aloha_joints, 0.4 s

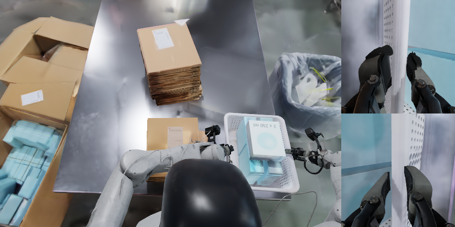R joints -13 -22 -9 -39 51 -36 65, 447 -523 125, 43 58 -70, -6 -75 -66, 17. L joints 9 -102 15 -60 -70 34 10, 453 -234 121, 41 -51 -75, 8 -81 59, 18. Camera 56 55 1225, 47 0 -89, 3 -100 2
[0.152, -1.772, 0.253, -1.054, -1.228, 0.586, 0.175, 0.15, -0.227, -0.386, -0.161, -0.684, 0.894, -0.621, 1.128, 0.14]

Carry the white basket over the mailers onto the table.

[0.172, -1.794, 0.271, -1.021, -1.209, 0.557, 0.163, 0.00, -0.265, -0.418, -0.162, -0.632, 0.923, -0.641, 1.130, 0.00]
